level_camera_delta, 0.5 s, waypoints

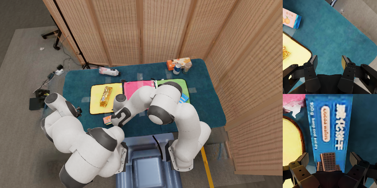R -226 1202 403, -23 97 -7, 32 1 -95, 85. L -488 1034 343, 0 100 0, -72 -1 -69, 52. Camera 1228, -2 89 46, 100 2 0

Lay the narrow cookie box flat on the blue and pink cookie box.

R502494499499500501462 L500500500500500500499
